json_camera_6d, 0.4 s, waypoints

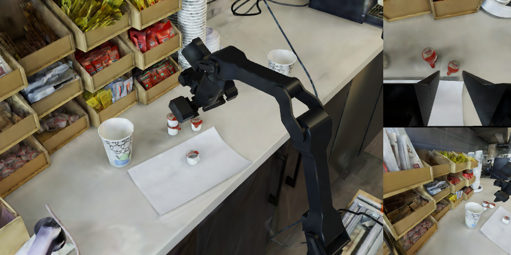R 16 -42 1233, -24 44 87, 82 -39 42, 45. Camera 868, 0 -75 -66
{"arm": {"position": [0.016, -0.042, 1.233], "rotation": [-0.526, -0.809, 0.263, 0.817, -0.394, 0.421], "gripper": 0.045}}

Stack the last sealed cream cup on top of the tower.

{"arm": {"position": [0.028, -0.040, 1.230], "rotation": [-0.411, -0.864, 0.290, 0.888, -0.308, 0.340], "gripper": 0.045}}
